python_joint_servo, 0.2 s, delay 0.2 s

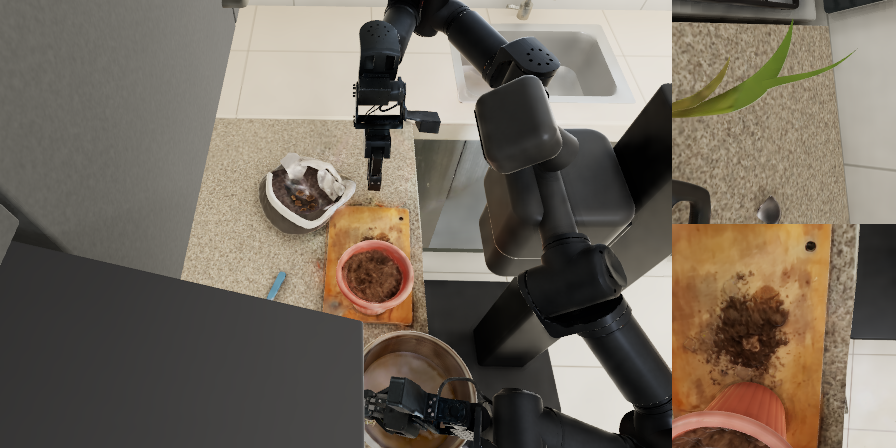R joints -96 -60 88 -129 -7 -22 73, 313 -85 219, 1 34 -94, -1 94 34, 37. L joints 51 41 54 -146 65 51 -4, 343 378 121, 81 -20 -54, -24 -97 0, 5. Camera 383 551 1054, 1 -53 -85, -100 -2 0
right.servo_j([-1.680, -1.048, 1.529, -2.253, -0.122, -0.379, 1.271])
right.gripper.move(0.037)
left.servo_j([0.887, 0.719, 0.937, -2.539, 1.128, 0.884, -0.062])
left.gripper.move(0.005)

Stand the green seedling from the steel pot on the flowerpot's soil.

right.gripper.move(0.038)
left.servo_j([0.794, 0.792, 1.139, -2.604, 1.515, 1.081, 0.144])
left.gripper.move(0.000)
